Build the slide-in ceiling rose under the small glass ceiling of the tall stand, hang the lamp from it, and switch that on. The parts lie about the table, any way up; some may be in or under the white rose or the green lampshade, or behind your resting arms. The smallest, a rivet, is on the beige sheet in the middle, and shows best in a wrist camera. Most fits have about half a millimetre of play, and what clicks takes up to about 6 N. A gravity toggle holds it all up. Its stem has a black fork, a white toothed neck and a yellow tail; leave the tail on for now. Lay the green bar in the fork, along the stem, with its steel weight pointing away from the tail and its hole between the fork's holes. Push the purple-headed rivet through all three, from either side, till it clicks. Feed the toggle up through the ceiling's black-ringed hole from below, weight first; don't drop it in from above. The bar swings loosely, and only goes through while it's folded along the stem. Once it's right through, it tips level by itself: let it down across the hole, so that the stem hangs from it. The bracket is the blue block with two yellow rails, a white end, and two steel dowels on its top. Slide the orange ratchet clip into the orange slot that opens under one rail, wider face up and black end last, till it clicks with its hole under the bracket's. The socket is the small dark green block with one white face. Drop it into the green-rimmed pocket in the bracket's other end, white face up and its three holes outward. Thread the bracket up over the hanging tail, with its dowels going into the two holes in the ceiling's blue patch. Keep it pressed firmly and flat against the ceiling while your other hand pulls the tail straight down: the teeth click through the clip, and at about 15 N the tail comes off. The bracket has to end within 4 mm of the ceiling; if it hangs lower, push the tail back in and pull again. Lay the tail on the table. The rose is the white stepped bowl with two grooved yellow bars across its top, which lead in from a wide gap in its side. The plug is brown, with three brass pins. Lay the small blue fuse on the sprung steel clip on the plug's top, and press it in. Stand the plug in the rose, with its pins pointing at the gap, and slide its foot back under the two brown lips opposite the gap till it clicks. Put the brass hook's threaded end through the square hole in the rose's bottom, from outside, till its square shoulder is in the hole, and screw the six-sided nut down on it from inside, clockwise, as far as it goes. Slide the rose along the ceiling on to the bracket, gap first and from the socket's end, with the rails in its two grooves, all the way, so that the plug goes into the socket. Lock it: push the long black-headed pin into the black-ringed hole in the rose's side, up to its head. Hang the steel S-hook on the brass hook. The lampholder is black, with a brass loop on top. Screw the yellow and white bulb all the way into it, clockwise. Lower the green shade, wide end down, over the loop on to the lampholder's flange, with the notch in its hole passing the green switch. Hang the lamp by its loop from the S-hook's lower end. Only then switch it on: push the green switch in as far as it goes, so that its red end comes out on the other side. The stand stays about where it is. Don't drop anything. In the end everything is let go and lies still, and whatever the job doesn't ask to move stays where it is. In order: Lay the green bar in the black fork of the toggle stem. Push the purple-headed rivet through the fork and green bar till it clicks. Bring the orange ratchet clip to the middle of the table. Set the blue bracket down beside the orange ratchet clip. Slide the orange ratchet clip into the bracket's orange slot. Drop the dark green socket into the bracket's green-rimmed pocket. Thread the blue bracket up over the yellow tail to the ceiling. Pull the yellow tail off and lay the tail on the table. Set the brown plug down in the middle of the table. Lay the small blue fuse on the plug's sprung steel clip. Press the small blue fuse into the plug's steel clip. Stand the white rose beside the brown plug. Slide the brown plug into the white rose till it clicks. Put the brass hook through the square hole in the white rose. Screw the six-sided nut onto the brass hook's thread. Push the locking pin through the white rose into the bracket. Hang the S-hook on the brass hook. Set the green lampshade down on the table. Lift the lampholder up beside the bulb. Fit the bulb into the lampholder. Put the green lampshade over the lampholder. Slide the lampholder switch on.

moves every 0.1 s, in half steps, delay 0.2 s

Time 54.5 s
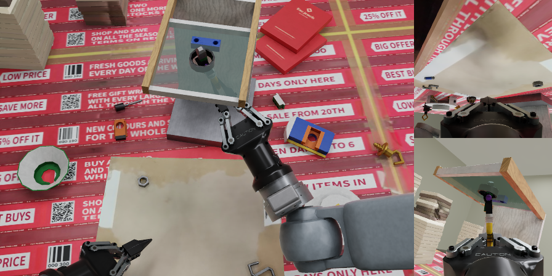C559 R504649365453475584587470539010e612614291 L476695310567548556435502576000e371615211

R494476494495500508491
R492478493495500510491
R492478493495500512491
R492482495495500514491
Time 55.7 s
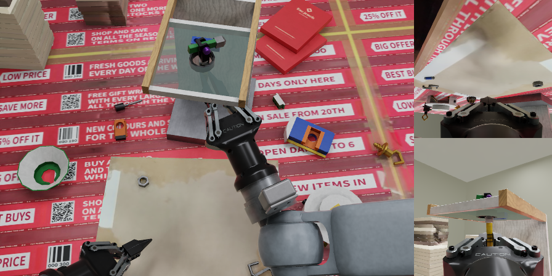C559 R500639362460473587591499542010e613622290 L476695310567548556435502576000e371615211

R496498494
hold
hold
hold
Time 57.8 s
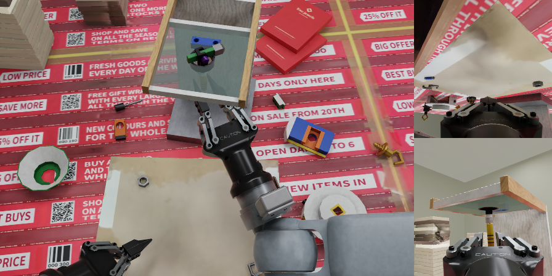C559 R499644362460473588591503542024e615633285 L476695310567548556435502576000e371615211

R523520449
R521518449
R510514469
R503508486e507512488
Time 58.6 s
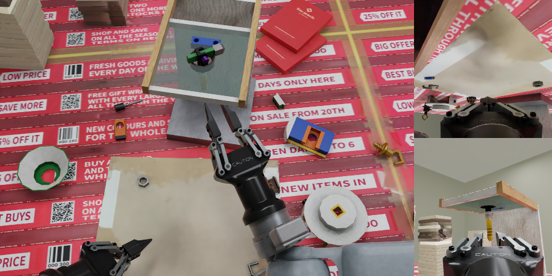C559 R504647352461473588591503542024e619637280 L476695310567548556435502576000e371615212

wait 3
L490504533488486505536
L478508565475474508536
L474500599471462512529
L460508616465452516510
L466504622469450516500
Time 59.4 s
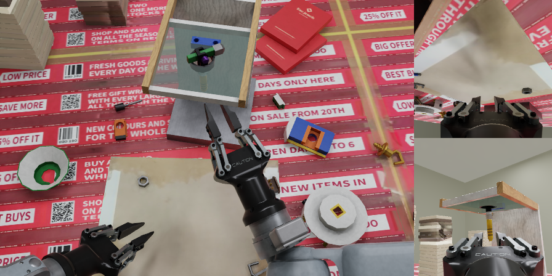C559 R504646352460473588591503542024e619637280 L471697321553561558421510561033e372616221

L462506624473448516500
L462508620475448514500
L460506622477446515500
L461506612483448515500e569514617
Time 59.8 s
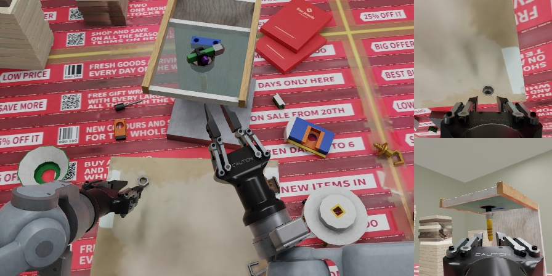C559 R504646352460473588591503542024e619637280 L464699344523579557404510525035e379618246

L463504604487452515500e574514603
L471506576491462509500
L480502561495472508500
L486502531498486504500
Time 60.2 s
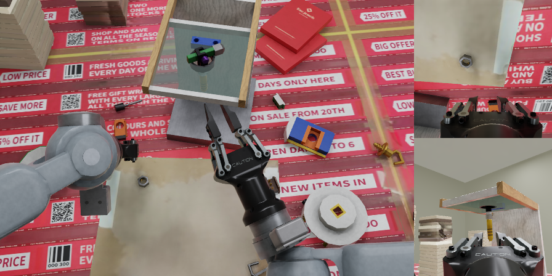C559 R504646352460473588591503542024e619637280 L458700363497586551400502492035e391619266

L497498512
L496498502
hold
hold
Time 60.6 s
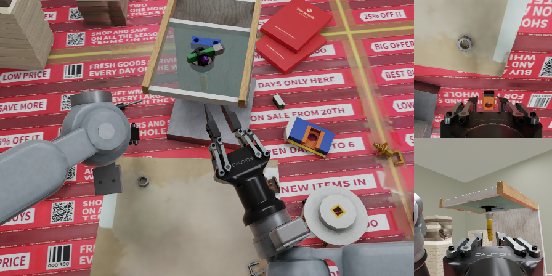C559 R504646352460473588591503542024e619637280 L456701367493586550401500486035e395620271

hold
L495514510
L491532515500498500500
L489540515
L493536514
L497522512
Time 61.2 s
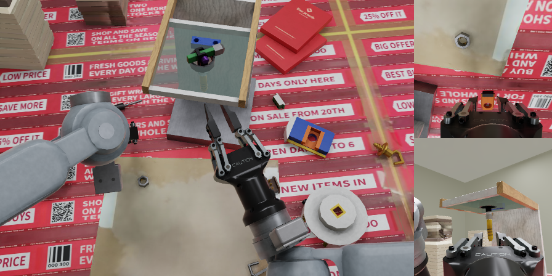C559 R504646351460473588591503542024e619637280 L455704369493586550401500485035e396621271

L498516506
L500508504
L500506500
L500506498
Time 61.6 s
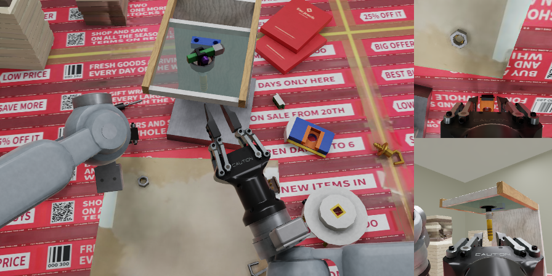C559 R504646351460473588591503542024e619637280 L455708371493586550401500485035e397623272

L500506498
L500504498
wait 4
L500502500500500502473
L500504500500500502473
L498504500500498500481
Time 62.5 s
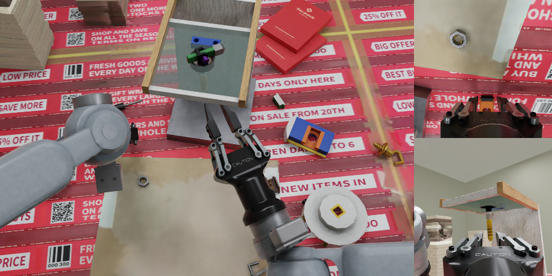C559 R504646351460473588591503542024e619637280 L455708371492586550401500485028e397623272

L498504500500498500482
L498502498500500500482
L498502498498500500482
L498504498
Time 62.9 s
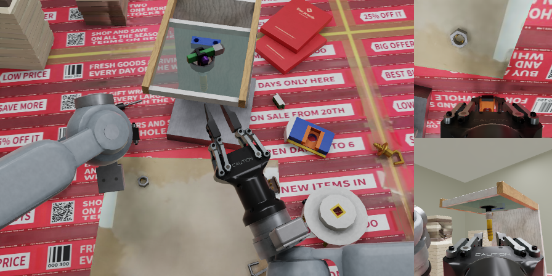C559 R504646351460473588591503542024e619637280 L455708371492586551401500485027e398623273

hold
hold
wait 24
L500502498500500500514
L500502498500500500510
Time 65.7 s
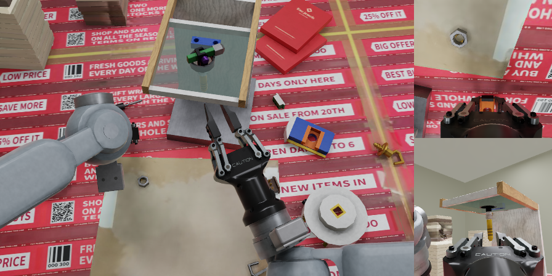C559 R504647351460473588591503542024e619637280 L455708371492586550401500485027e398623273

L500502498500500500507
hold
L503488488
L503472480
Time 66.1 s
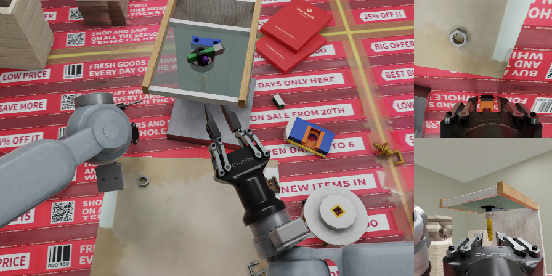C559 R504647351460473588591503542024e619637280 L455708371492586550401500485035e397623272

L505458480
L507450484
L507468492
L504484500
